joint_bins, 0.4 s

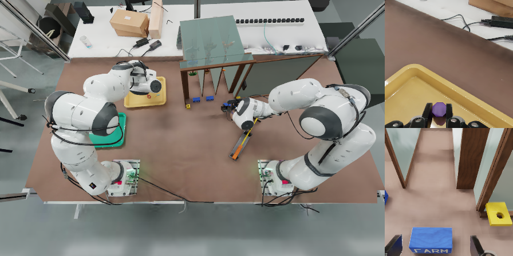R joints 30 21 4 -136 -135 150 156, 488 -243 43, 72 8 -68, 12 -99 1, 80. L joints -44 27 26 -119 72 148 -126, 654 406 125, 59 49 -64, 65 -76 2, 17. Camera -33 28 1051, 32 1 -95, -1 -100 -2

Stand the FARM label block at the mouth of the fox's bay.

119 134 137 132 131 123 124 237 128 128 128 128 128 128 128 0
